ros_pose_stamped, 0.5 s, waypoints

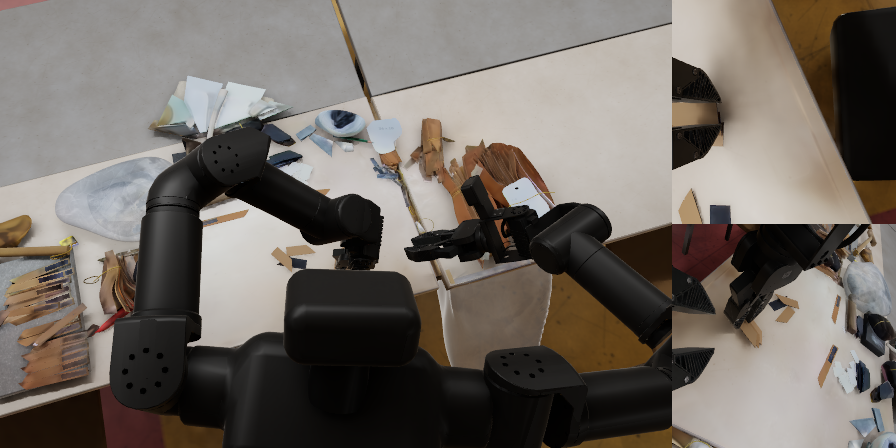R 345 -141 122, 0 76 -66, 76 -42 -49, 33. L 313 -8 23, 3 10 -99, 1 100 10, 21. Camera -45 8 1295, 34 2 -94, 10 -99 2
right_pose: {position: {x: 0.3450, y: -0.1412, z: 0.1220}, orientation: {x: -0.826, y: -0.382, z: -0.173, w: 0.378}}
right_gripper: {position: 0.0327}
left_pose: {position: {x: 0.3127, y: -0.0082, z: 0.0226}, orientation: {x: 0.008, y: 0.999, z: 0.049, w: 0.014}}
left_gripper: {position: 0.0214}

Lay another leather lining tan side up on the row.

right_pose: {position: {x: 0.3451, y: -0.1411, z: 0.1222}, orientation: {x: -0.825, y: -0.382, z: -0.174, w: 0.377}}
right_gripper: {position: 0.0340}
left_pose: {position: {x: 0.3134, y: -0.0093, z: 0.0194}, orientation: {x: 0.007, y: 0.999, z: 0.049, w: 0.015}}
left_gripper: {position: 0.0115}
